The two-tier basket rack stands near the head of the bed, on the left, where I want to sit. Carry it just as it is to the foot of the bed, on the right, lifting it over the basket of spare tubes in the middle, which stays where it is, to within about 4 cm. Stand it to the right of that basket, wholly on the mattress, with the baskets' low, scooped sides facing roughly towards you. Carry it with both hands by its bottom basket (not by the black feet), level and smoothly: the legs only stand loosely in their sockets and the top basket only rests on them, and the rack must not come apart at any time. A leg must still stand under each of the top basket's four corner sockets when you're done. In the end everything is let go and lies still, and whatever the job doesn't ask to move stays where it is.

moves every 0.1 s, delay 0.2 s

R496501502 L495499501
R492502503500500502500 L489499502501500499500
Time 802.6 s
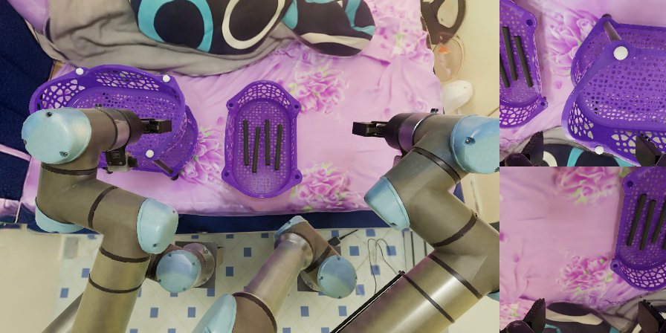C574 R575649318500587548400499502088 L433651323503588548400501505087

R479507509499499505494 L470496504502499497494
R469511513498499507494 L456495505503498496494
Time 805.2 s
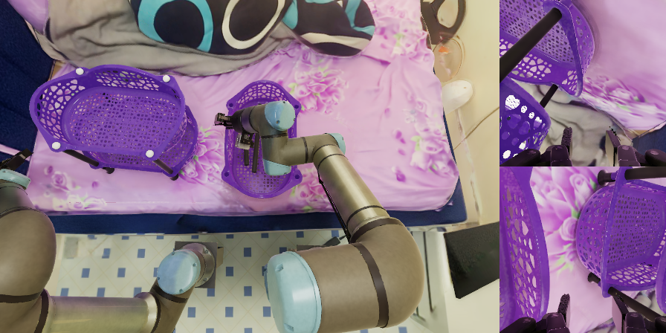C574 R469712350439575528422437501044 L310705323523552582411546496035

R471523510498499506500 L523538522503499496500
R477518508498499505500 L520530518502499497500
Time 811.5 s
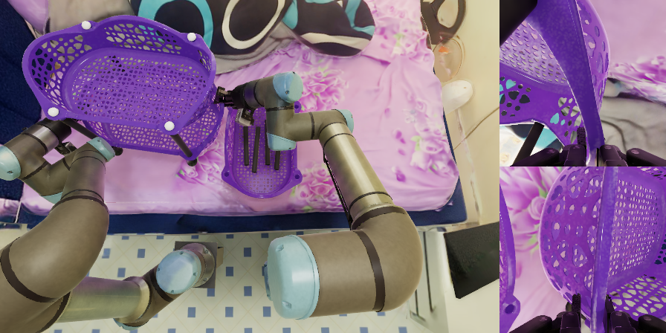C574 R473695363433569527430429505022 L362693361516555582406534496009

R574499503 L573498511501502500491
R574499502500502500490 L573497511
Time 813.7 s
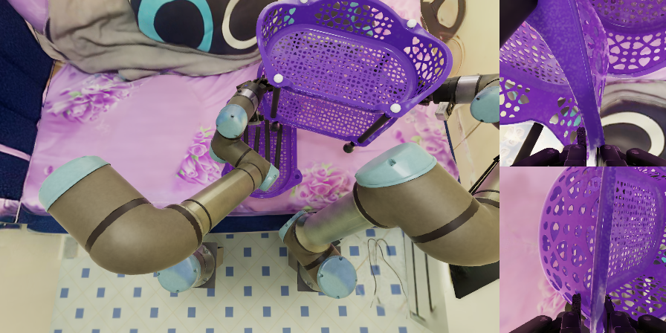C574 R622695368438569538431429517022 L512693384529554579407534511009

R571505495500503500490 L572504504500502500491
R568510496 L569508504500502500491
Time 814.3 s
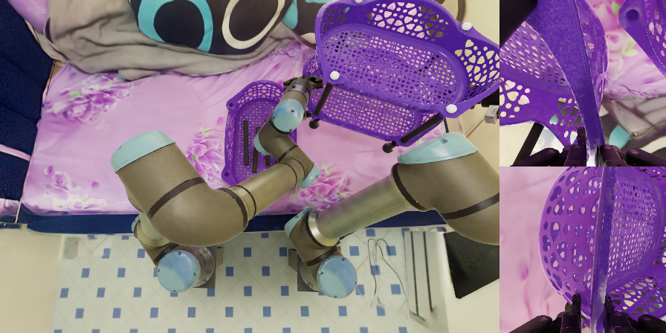C574 R660699367440569540432429520022 L550697388533555577407534515009

R538541497 L539539502
R534541497500502500490 L534539502
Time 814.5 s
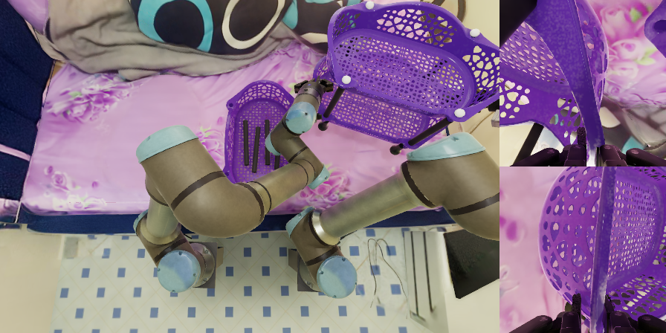C574 R669706367440569541432429520022 L560703388533555577407534516009

R526541498 L525538501
R521539498 L521537501500501500491
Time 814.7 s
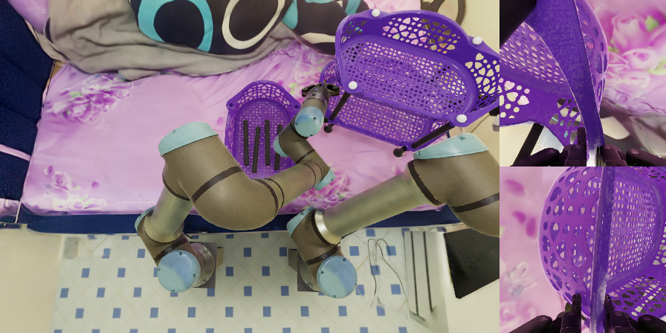C574 R676713366440569541432429521022 L567711389534554577407533517009

R514536499 L514534501
R511533498 L510532501
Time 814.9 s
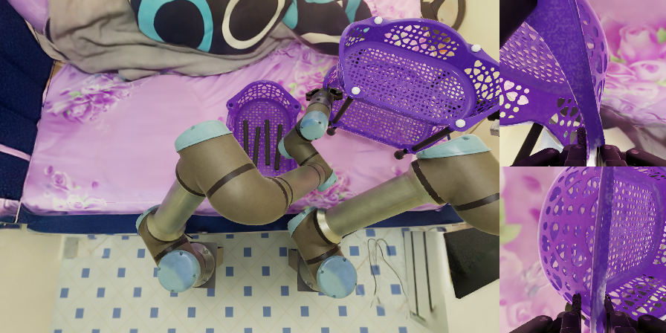C574 R680720366441569542433429521022 L572718389534554577407533517009

R506528499 L505527500
R504526499 L503524500
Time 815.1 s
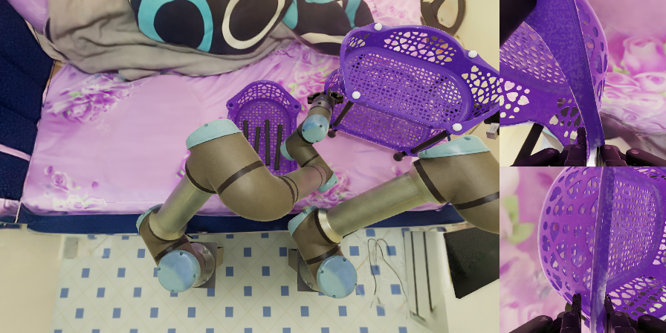C574 R683727366441569542433429521021 L574724390535554576407533518009

R502520500 L500518501
R501517499 L500515501
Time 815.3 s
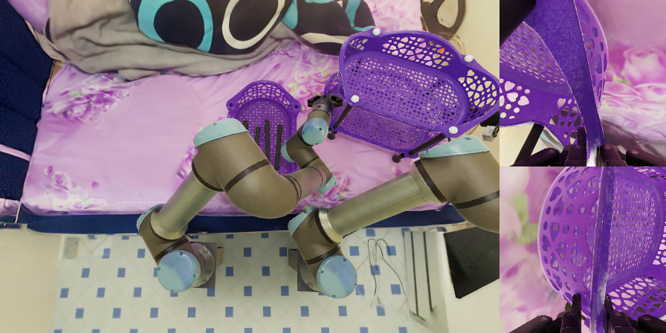C574 R684732366441569542433429521021 L575729389535554576408533518009

R501511499 L500509501
R501509499 L500506501
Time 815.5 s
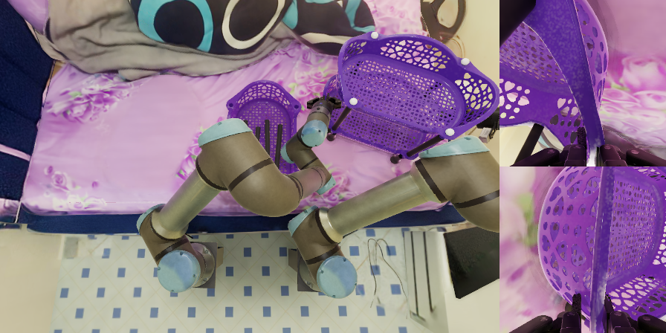C574 R684735366441569542433429521021 L575733389535554576408533518009

R501505500 L500503501
R501503500
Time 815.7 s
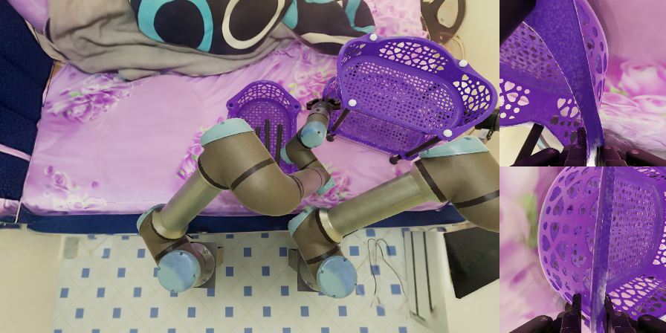C574 R684737366441569542433429521021 L575735389535554576407533518009

hold
hold
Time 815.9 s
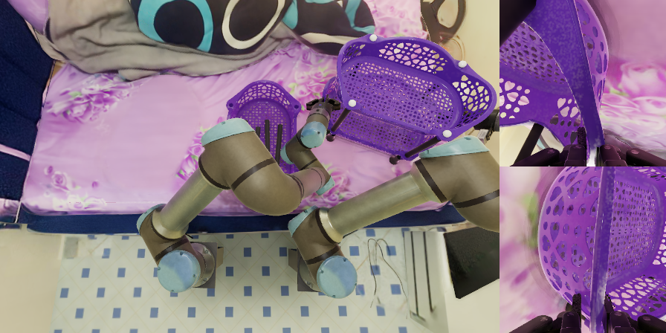C574 R684738366441569542433429521021 L575735389535554576408533518009

hold
hold
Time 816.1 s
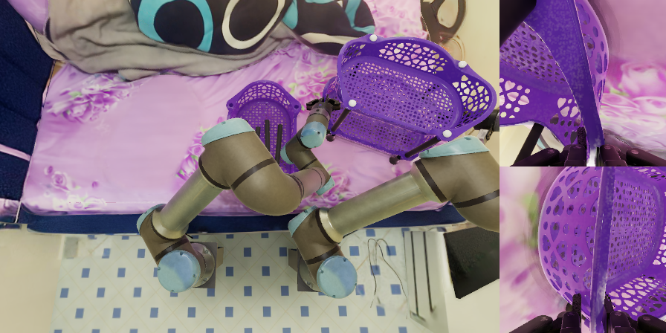C574 R684738366441569542433429521021 L575735390535554576408533518009

hold
R501500500501501500523 L499500500500500500526
R501500500501501500523 L499500500500500500526
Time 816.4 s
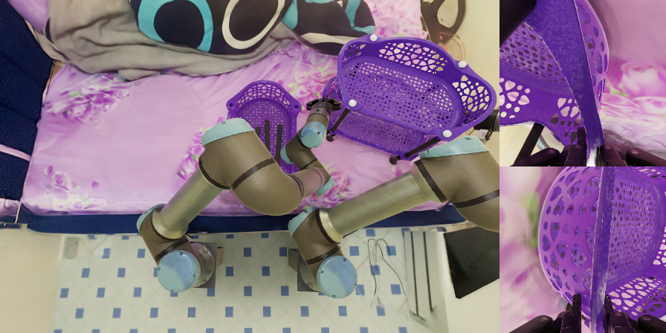C574 R684738366441569542433429521021 L575735390535554576408534518009

R501500499500500500523 L499500500500500500526
R499498500500500500514 L500500500500500500513
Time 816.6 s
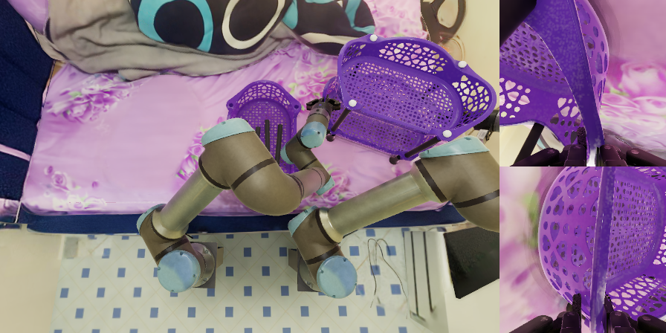C574 R684738366441569542433429521025 L575735390535554576408533518015

R500497499 L498499499500500499500
R501497499 L497498498
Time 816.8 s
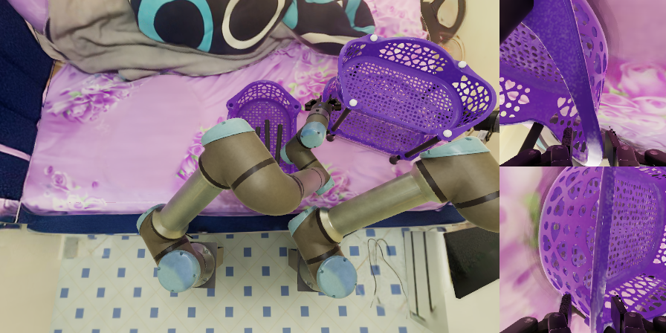C574 R684738366441569542433429521044 L575735390535554576408533518035

R509489494 L493493493498501497500
R514484490 L490487490498501495500
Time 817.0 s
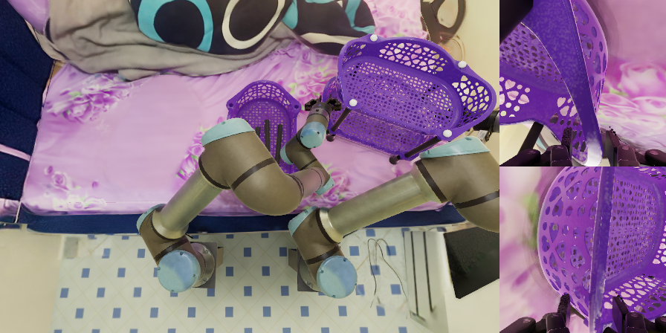C574 R684738366441568543433429521044 L575735389535554576408534518035

R520479485 L485482487495503494500
R521478484 L483481486494503495500
